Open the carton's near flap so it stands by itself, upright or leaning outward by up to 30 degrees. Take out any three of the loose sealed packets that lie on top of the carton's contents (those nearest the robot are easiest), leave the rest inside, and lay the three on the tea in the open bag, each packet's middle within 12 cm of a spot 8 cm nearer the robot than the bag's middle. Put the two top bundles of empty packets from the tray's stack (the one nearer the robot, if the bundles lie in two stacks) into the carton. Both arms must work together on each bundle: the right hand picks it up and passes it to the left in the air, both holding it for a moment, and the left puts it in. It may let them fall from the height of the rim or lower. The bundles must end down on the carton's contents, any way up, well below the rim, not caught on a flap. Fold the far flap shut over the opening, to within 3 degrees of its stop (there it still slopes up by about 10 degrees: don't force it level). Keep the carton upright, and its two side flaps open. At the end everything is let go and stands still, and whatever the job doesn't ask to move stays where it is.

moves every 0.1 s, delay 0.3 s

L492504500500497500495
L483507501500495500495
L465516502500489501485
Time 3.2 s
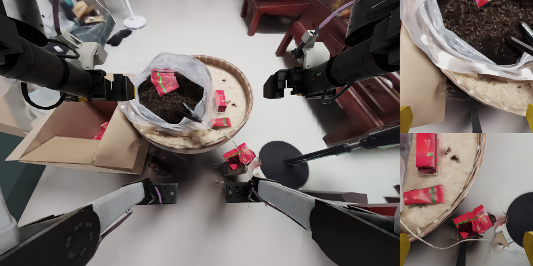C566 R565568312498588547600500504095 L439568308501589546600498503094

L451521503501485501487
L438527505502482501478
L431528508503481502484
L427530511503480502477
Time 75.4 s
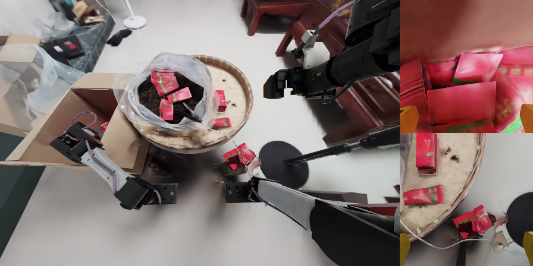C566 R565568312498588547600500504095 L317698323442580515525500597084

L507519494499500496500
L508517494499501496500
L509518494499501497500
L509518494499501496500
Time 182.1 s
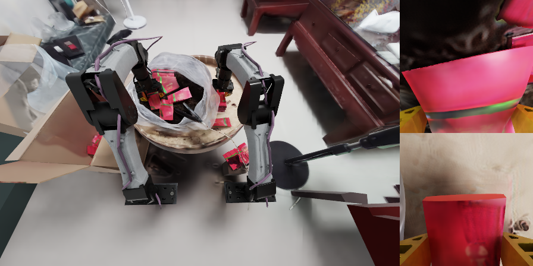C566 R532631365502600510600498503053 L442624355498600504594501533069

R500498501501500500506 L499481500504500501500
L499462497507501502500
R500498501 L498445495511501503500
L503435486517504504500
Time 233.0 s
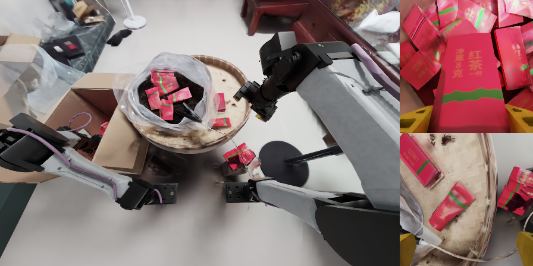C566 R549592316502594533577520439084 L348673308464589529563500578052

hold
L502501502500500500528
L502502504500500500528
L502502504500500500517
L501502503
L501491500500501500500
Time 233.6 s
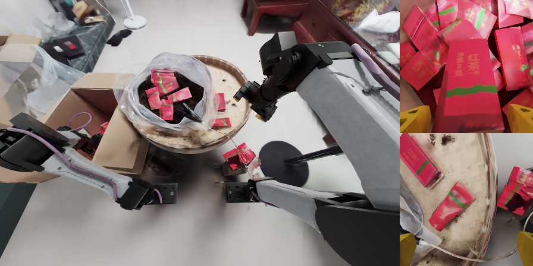C566 R549592316502594533577520439084 L348673308464589529563500578071

L501480499501502501500
L505459505502504502500
L509438510503507503500
L511423515504508505507
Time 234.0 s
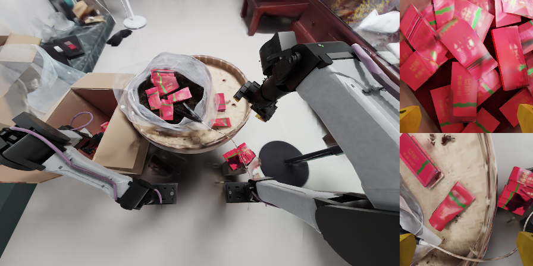C566 R549592316502594533577520439084 L349673309464589529563500578080

L514420518505510505507
L518431515504510503506
L522443510502510500500
L524446511501511500505
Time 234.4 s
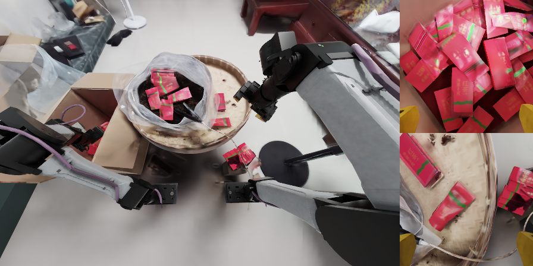C566 R549592316502594533577520439084 L349657312461586533566501576085

L524441516502512501500
L525432531504517505500
L526425544506522508500
L530432557506527510500
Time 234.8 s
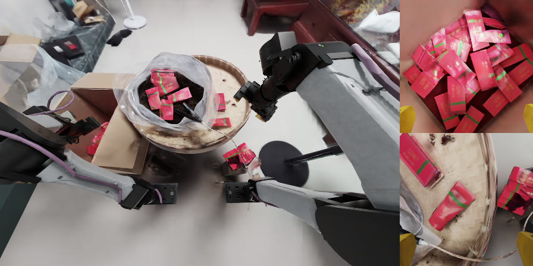C566 R549592316502594533577520439084 L354640317462584538571501570091

L533443564505531510500
L535459568504533511500
L534470569503534511500
L533486571502535511500
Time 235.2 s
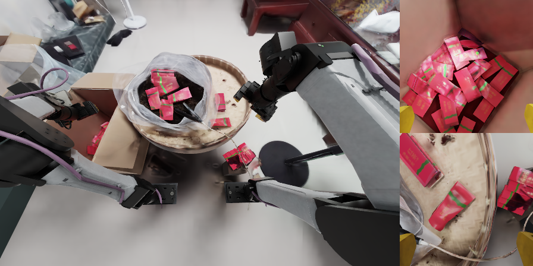C566 R549592316502594533577520439084 L361621332464579550584504554092

L534497572501535511500
L534504569501533510500
L533506566501531510500
L529508557501527509500
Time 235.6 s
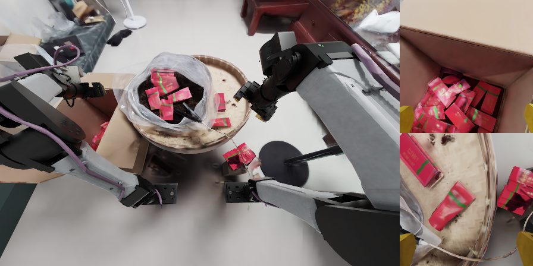C566 R549592316502594533577520439084 L370611356474572564596513524092

L525511549501523508500
L520513537501519506500
L517513530500516505500
L513514523500512503500
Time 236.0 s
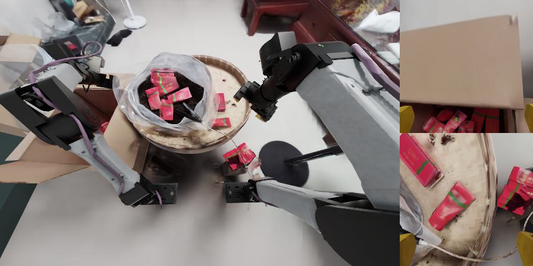C566 R549592316502594533577520439084 L380614378487569571597523496092

L510516520500509502500
L507516514501506501500
L506515510501504500500
L504508506501503500500
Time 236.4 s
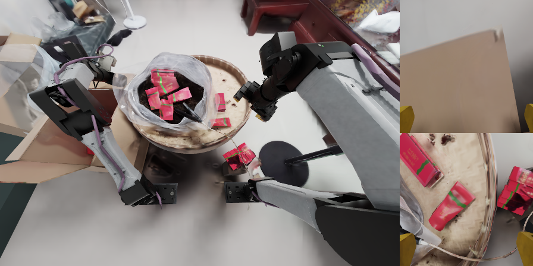C566 R549592316502594533577520439084 L384620388492568573595528484092

L502500506502503501500
L501495505503503501500
L501494504503503501500
L501494504503503501500
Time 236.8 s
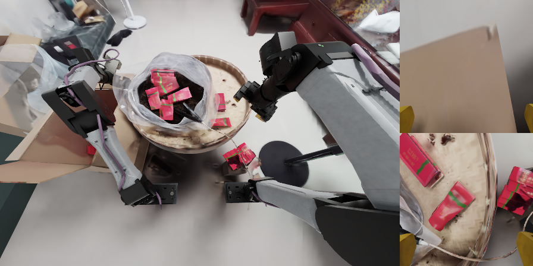C566 R549592316502594533577520439084 L386626390494570571594527481092

L501495504503503501500
L501495503502503501500
L501496503
L500497502
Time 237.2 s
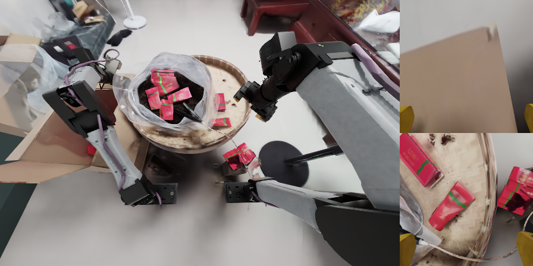C566 R549592316502594533577520439084 L386625390494569572594528481092

hold
L500503499
L500505498
L500504498
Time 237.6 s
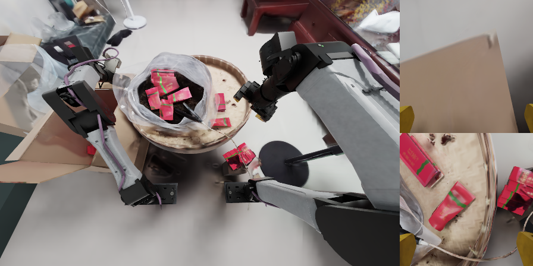C566 R549592316502594533577520439084 L386623391495568574593529479092

L500502498
L500502498
L501502499
L501502499
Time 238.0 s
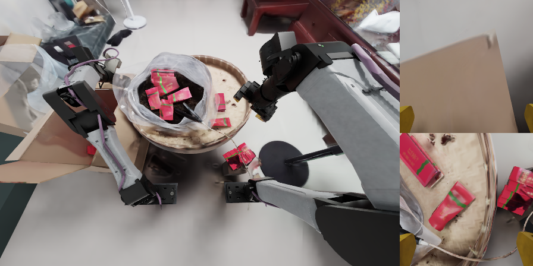C566 R549592316502594533577520439084 L386624391496568573593529479092

L500502499
L500502498
L500502498
L501502499
L500502499
L500502499
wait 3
L500509501
L500516503
L499522505
L498524506
L498519507
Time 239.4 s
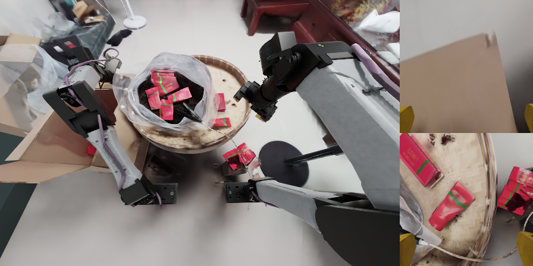C566 R549592316502594533577520439084 L386625391496568573593529479092

L498512507
L498502509502497506500
L497495512502495510500
L497493513500493514500
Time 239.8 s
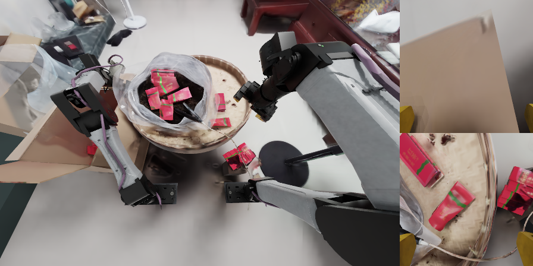C566 R549592316502594533577520439084 L386633391497570571594527478092

L496493512499492515500
L493493511499491517500
L493493511498491517500
L491493510499494513500
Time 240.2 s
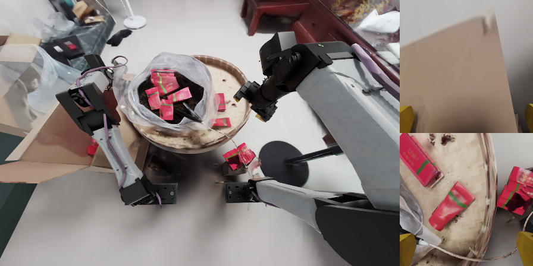C566 R549592316502594533577520439084 L386634394489570570592534481092

L490494508500496509500
L491495504501497505500
L489494502501498503500
L488492502501498503500
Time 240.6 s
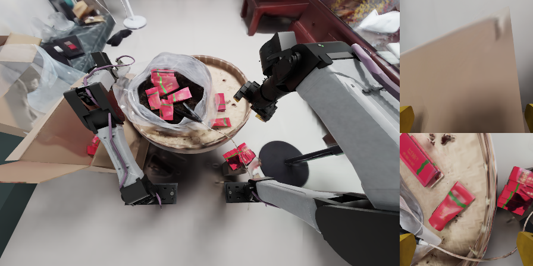C566 R549592316502594533577520439084 L385634396476569568588545485092

L489492503501499503500
L491492501
L491493500
L492493500
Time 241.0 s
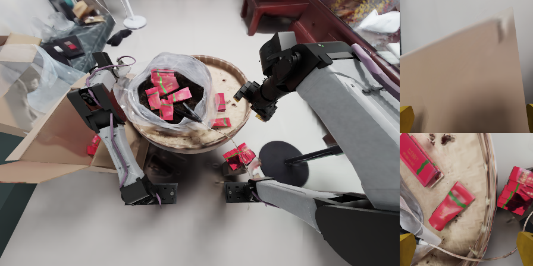C566 R549592316502594533577520439084 L385634397474569567587547485092

L491492500502498502500
L491492501502498502500
L492492501502498502500
L494493501
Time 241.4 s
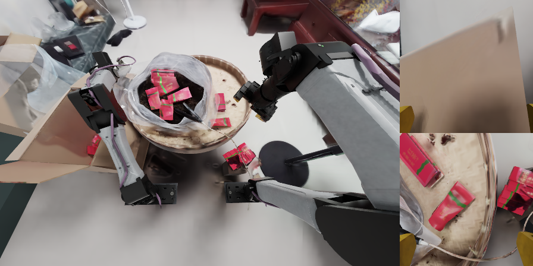C566 R549592316502594533577520439084 L385635397475570567587547484092

L497496501
L499498501
L499498501
L499498501
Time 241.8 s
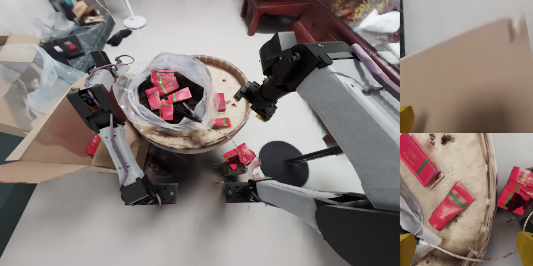C566 R549592316502594533577520439084 L383633397473569568587548486092

L499498501
L499498501
L499498501
L499498501
L499498501
L499498501
L499498501
L499498501
L499498501
L499498501
L499498501
L499498501
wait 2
L498497500501498500500
L497495500502497500500
L496494499502495500500
L496492499503494500500
L496490498503493500500
L496488497503493500500
L497485496503492500500
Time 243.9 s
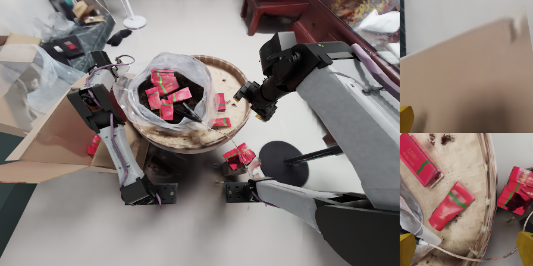C566 R549592316502594533577520439084 L383633397471568567586549487092

L497483495503492500500
L496481494504491500500
L496478494504491500500
L497476493505491500500
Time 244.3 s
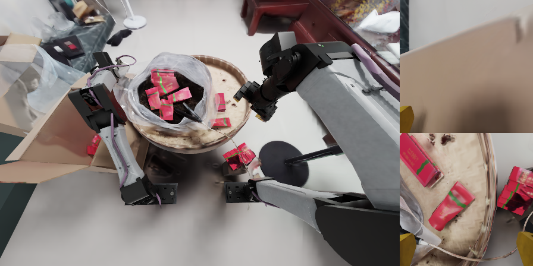C566 R549592316502594533577520439084 L382634397468567567587549492092

L496474493505491500500
L496471492505490500500
L496468493505490500500
L496466492506490501500
